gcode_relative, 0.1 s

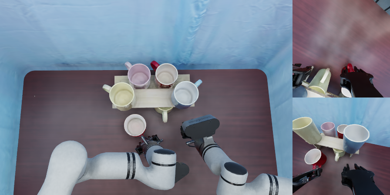R 323 -165 105, 48 12 -87, 26 -97 0, 28. L 268 -7 72, 19 12 -97, -51 86 0, 32. Camera 255 -8 983, 19 -1 -98, -5 -100 0

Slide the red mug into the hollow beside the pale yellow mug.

T1 G91 G1 X0.0 Y0.0 Z0.0 A0.0 B0.0 C0.0 S29.0
T2 G91 G1 X1.0 Y0.6 Z-0.8 A0.0 B0.0 C0.0 S33.1
